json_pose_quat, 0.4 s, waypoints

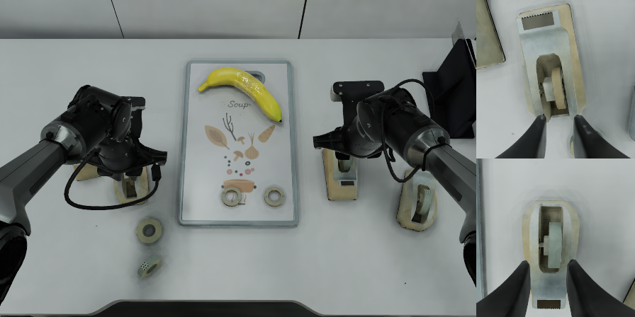R 372 -192 100, 20 0 -98, 7 -100 2, 26. L 326 203 90, 0 6 -100, -1 -100 -6, 19. Camera 5 1 875, 41 1 -91, 1 -100 0
{"right": {"position": [0.372, -0.192, 0.100], "rotation": [0.005, 0.994, 0.037, 0.101], "gripper": 0.026}, "left": {"position": [0.326, 0.203, 0.090], "rotation": [0.029, -1.000, 0.003, 0.002], "gripper": 0.019}}

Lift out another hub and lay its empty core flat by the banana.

{"right": {"position": [0.372, -0.191, 0.100]}, "left": {"position": [0.343, 0.208, 0.096], "rotation": [0.000, -0.997, -0.082, -0.005], "gripper": 0.018}}
